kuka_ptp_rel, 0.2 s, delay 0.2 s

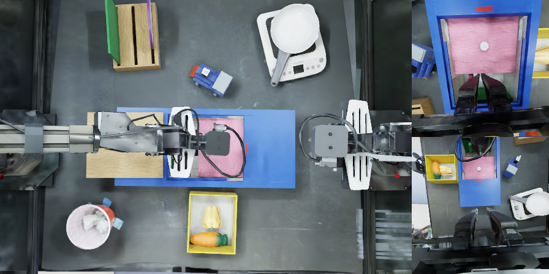R joints -3 -40 39 2 63 0, 2 -219 218, 0 45 -89, 100 -2 -1, 21. L joints 2 13 17 0 40 2, 14 20 71, 0 -34 -94, -100 1 -1, 0. Camera -17 -1 848, 6 -1 -100, 0 -100 1

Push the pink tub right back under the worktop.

R: GRIP(19.9)
L: PTP_REL {A1 0.01, A2 0.33, A3 -0.17, A4 0.12, A5 -1.86, A6 -0.08}
